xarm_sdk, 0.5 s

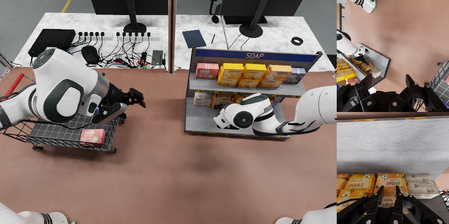R 606 -288 127, 68 -4 -74, 6 100 1, 35. L 389 143 392, 13 -48 -87, -24 84 -49, 89. Camera -6 10 1011, 54 1 -84, 2 -100 0
right.set_servo_cartesian([605.9, -287.6, 127.0, 179.5, 42.6, 176.3])
right.set_gripper_position(330)
left.set_servo_cartesian([389.5, 143.4, 391.6, -150.4, -0.1, -164.3])
left.set_gripper_position(850)

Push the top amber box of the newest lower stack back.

right.set_servo_cartesian([619.1, -289.2, 122.5, 180.1, 41.8, 176.6])
right.set_gripper_position(334)
left.set_servo_cartesian([389.4, 143.3, 391.8, -150.3, -0.1, -164.2])
